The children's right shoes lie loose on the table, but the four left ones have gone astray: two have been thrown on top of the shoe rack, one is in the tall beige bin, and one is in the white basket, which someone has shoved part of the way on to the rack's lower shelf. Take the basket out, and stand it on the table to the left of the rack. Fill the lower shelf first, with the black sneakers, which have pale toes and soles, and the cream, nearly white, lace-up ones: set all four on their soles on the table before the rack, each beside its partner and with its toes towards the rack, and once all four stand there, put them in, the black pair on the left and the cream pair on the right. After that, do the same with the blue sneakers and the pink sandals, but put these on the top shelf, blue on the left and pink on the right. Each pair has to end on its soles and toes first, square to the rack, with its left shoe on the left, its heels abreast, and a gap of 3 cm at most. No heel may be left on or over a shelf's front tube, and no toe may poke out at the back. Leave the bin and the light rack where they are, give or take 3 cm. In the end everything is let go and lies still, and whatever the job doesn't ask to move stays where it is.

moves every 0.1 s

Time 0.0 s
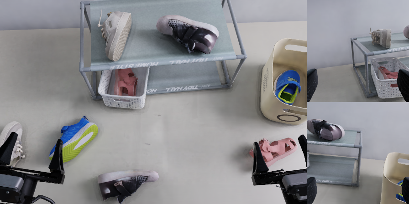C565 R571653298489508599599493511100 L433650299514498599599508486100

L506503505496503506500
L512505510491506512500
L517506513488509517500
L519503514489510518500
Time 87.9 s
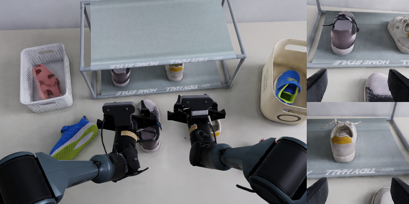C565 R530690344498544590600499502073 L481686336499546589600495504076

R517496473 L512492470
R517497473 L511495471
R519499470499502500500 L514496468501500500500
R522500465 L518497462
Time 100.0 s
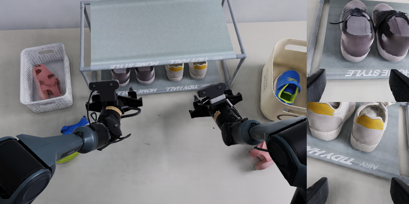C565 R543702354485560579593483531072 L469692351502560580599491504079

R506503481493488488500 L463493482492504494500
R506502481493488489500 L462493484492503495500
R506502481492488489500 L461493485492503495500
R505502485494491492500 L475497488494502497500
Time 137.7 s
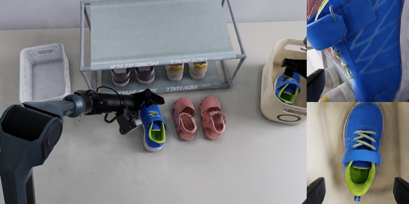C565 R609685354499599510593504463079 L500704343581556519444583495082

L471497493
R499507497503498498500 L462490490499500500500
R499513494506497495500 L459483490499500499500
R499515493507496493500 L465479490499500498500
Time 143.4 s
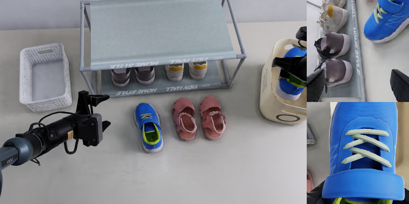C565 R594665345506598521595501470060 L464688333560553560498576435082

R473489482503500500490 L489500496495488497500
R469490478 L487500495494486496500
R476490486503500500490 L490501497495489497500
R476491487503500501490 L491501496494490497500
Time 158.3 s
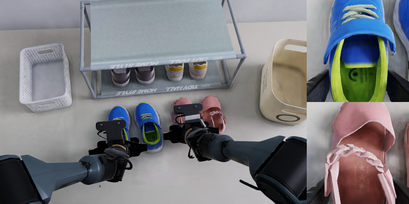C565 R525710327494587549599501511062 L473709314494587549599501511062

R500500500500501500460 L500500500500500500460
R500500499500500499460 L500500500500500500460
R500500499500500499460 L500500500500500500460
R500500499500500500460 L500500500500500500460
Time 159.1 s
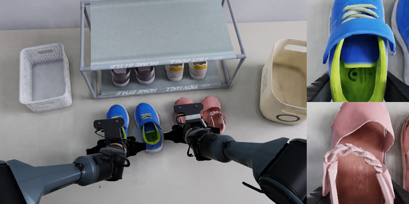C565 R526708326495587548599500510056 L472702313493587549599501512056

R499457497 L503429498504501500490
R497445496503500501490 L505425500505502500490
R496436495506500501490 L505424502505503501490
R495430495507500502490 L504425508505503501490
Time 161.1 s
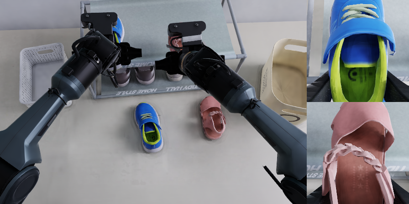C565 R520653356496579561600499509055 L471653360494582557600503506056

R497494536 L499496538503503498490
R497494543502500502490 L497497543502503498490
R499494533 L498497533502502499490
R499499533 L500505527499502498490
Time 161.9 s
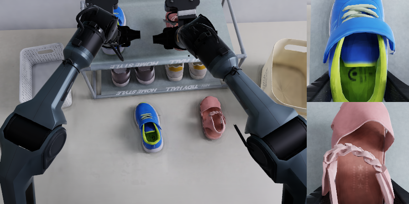C565 R518657377495580560600500509055 L470661378497586551600501504056

R500505517499499501490 L502500506
R500506514498499501490 L502501503
R500504512 L502501503
R500502510499500501490 L502501503
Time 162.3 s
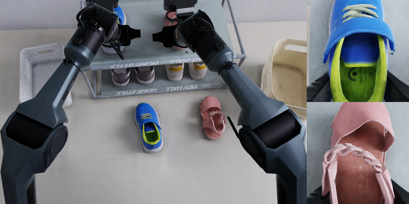C565 R518661380495582557600500509055 L470661378497586551600501504056

R500500510 L502500503
R501500510500500501490 L501501502
R501500510
R501500510500500501490
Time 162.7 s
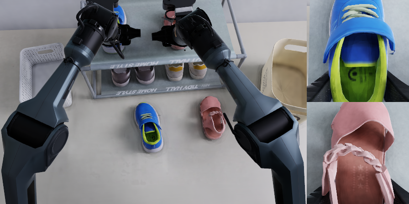C565 R517663382495584555600500510055 L470661378497586551600501504056

R502498508
R502498506
R503498505
R503497505
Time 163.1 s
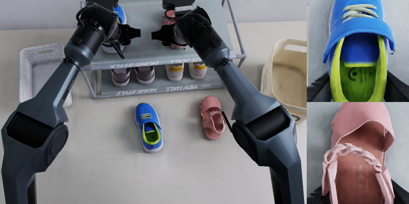C565 R517664382495584554600500510055 L470661379497586551600501504056

R502497505
R502497505
R502497505
R502497504
R501497503
R500498502
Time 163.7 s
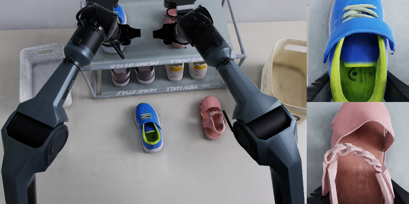C565 R518663383494584555600501509055 L470661379497586551600501504056

hold
hold
hold
hold
R499499500500500500516 L501500500500500499516
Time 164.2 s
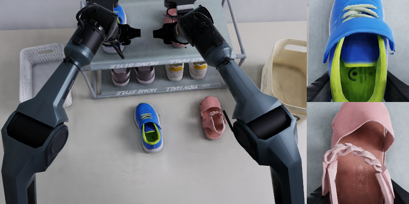C565 R518663384494583555600501509056 L470661379497586551600501504057

R499499500500500500516 L501500500500500499516
R499500499500500500513 L500500500500500500513
L499498498
L498495497
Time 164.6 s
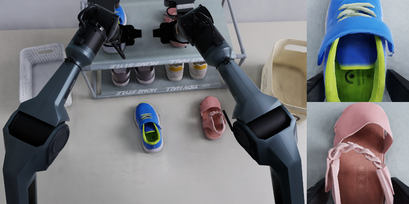C565 R518663384494583555600501509069 L471663379498586551600500503070

R500501499 L498495497
L498496497
R501495488501500500500 L499489487502500500500
R503488477503500500500 L500483476504500500500
R504480469506500501500 L502477469506500500500
R503472467508500502500 L507473468508500500500
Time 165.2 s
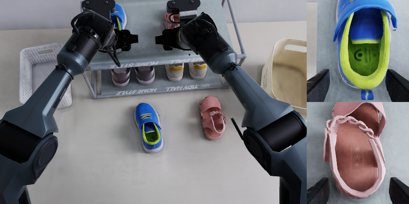C565 R520661376495582557600500509069 L469658371497585553600501504070

R502471468508500502500 L508474469508500500500
R508481471506499503500 L514489469506499500500
R514491473504498503500 L518504469503498500500
R517498478503497504500 L521513471501497499500
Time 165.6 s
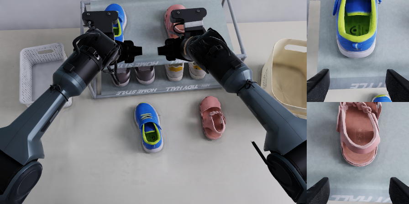C565 R521656366492579561599502512069 L472655360495582556600502506070

R521503479502497504500 L523518473500497499500
R523506479502497505500 L523520473501496499500
R523508479501496506500 L523520474501496499500
R523512479502496506500 L523521474501496499500
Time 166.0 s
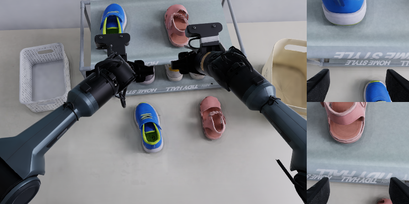C565 R529659358486578561599506515069 L478663349492583555599502510070

R523515479502496506500 L523522474500496499500
R522517480503497506500 L522522474500497499500
R522520480503497506500 L521523473500497499500
R521522480504498506500 L521524473500497499500
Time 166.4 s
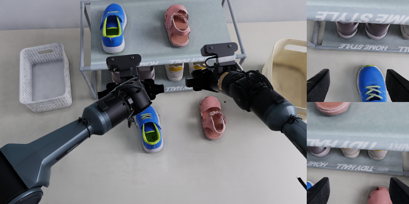C565 R536667350479576561597511519069 L484671340490584553599503514070

R521523481504498505500 L521524473500496499500
R519524481504500503500 L521525473500496499500
R517523480505501502500 L521528472500497499500
R515522481505502502500 L519529472500497500500
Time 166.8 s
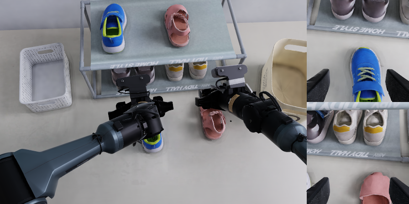C565 R542676341476574563597514520069 L490678330489584553598501519070

R514521480504503500500 L519530472500497500500
R513520480504504500500 L519530471500497500500
R512519480504504499500 L519529471499497500500
R509519479503505497500 L518530470499497500500
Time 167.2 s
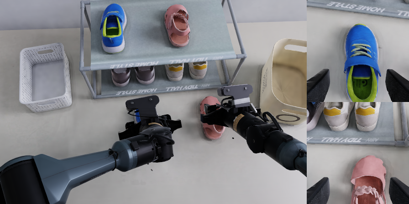C565 R546684334479572566598513518069 L495687320487585552597501522070

R507518479503506496500 L517529471500497500500
R508517480502506495500 L515527473500497500500
R508512485501505496500 L510520480
R505512487500504496500 L506512489
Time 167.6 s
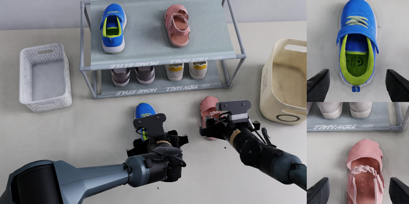C565 R547690328485572568599508513069 L499694312486585551597500525070

R503513488500504496500 L502507495
R503514488499504496500 L501504498
R503515489498504496500 L501504499
R503513490498503496500 L501504499
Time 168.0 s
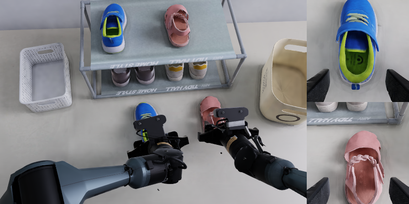C565 R547693324490573568599505509069 L499694312486585551597500526070

R503512492499502497500 L501504499
R503511492499502497500 L501503499
R503511492498502497500 L501502499
R503511493498502497500
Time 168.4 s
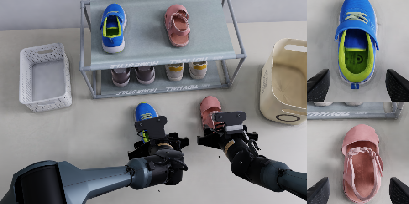C565 R548695322493573568600502508069 L499695311486585551597501525070

R503510493498502498500
R503507495
R503505497
R503504497
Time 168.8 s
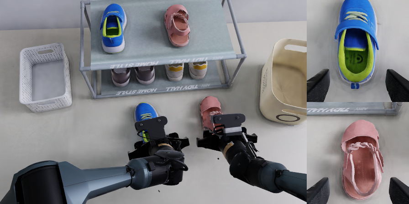C565 R548696322494574568600501508069 L500695311486585551597501525070

R502504497
R502504497
R502504498
R502503499
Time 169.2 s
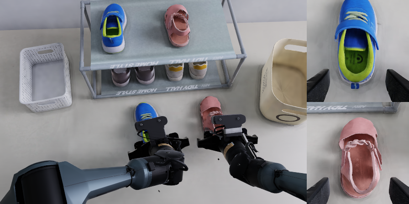C565 R548697321495574567600500506069 L500695311486585551597501525070

hold
hold
hold
hold
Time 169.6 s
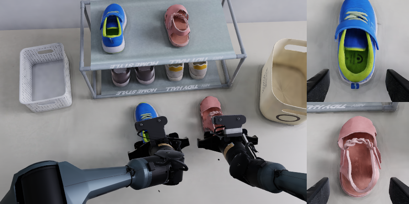C565 R549697321496574567600501506069 L500695311486585551597501525070

R497508506501499499512 L497511506500500500512
R495515510501499500512 L494520512500500500512
R493517512501500500506 L493524514500500500506
R494514514 L493522514
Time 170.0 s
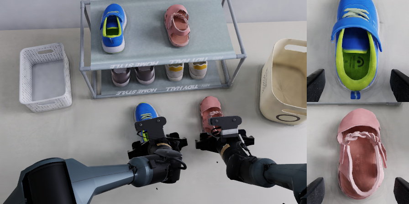C565 R548703322496575566600499507081 L499701313486585551597501524082

R495511516 L495517511
R496509515 L496513509
R497507513 L497511507
R497505512 L496509507
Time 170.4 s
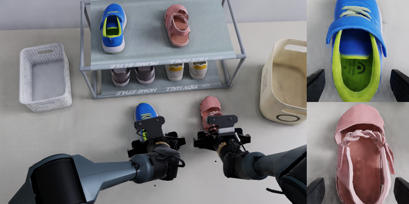C565 R547708325497575566600498507081 L498705316487585552597501524082

R498504511 L496508506
R498503511 L496508506
R498503511 L496508506
R498503511 L496508505
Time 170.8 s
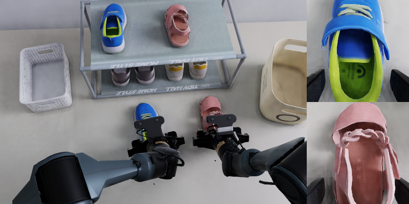C565 R547710326497575566600498507081 L498708317487585552597501524082

R498501509 L496505504
R498499508 L497502503
R498497507 L497501503
R499496507 L497501503
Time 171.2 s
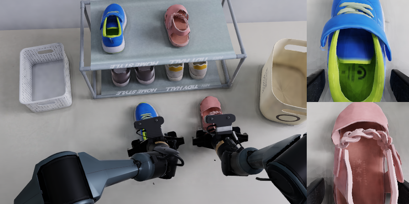C565 R547711327496575566600499507081 L498709317487585552597501524082

R499496506 L497500503
R499496506 L498500502
R499497505 L498500501
R499498503
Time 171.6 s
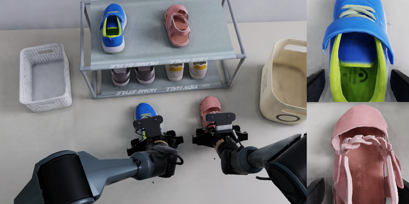C565 R547710328496574567600499506081 L497709318486585551597501524082

R500499502
hold
hold
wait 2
R500500500500499500460 L501499500501500500460
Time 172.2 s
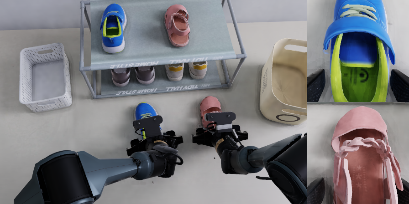C565 R547710328496574567600499506074 L497709318486585551597501525075

R500500500500499500460 L501499501501500500460
R500500499500500500460 L500500500500500500460
R500500499500500500460 L500500500500500500460
R500500499500500500460 L501500500500500500460
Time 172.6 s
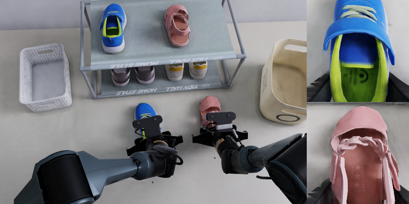C565 R547710329496574567600499507058 L497709318486584552597501525057

R500500499500500500460 L501500500500500500460
R500483497 L501476497
R501467496 L501453495
R502458495500499501490 L501433494503502500490
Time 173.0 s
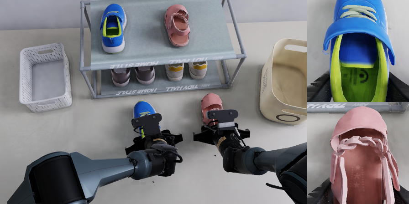C565 R547704328496573568600500506058 L496702317486584552597501526057

R503459494500498502490 L505423492507504499490
R506452494503494505490 L505423493510506499490
R512443494507492508490 L505423496511506500490
R513437495509491509490 L503426510511506500490
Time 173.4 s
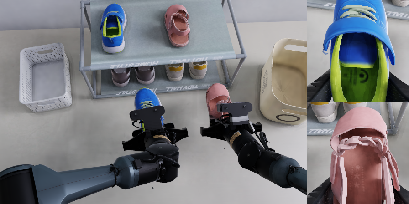C565 R550686328487568572599507511057 L498679316490580560598497520057

R511438495510490508490 L501428523511506501490
R506439502508490505490 L498437539510506502490
R502438511507492503490 L495444551509505502490
R498447521505495501490 L493455552507504502490
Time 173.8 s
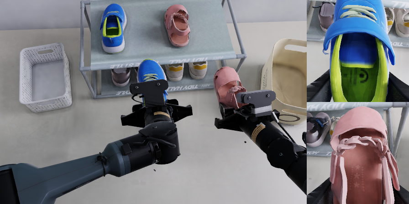C565 R552666330476559577597513520057 L499660328494573568599496514057

R495459526502498499490 L493465548506503502490
R495469528 L495474543504503503490
R498482521 L498482530503502502490
R497488524 L498484530502502501490
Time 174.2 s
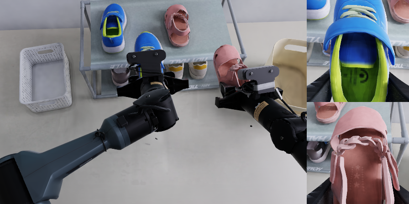C565 R550656339476558578597511521057 L497653341493570571599499512057

R495489529498501498490 L497484534502502500490
R494486536498502497490 L497482539502503500490
R496488527499502498490 L497484531502503500490
R495491527499502497490 L497487532502503500490
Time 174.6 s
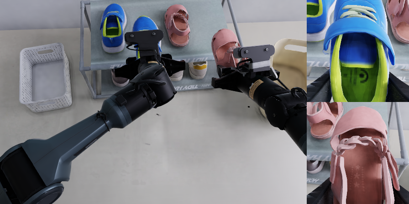C565 R549652349479560577598510519057 L495650352492570571599500511057

R492493531498502497490 L496490536502503499490
R490492537497502496490 L496491542501503499490
R492493527498502497490 L497492533502503499490
R491496526498502497490 L496497531501503499490
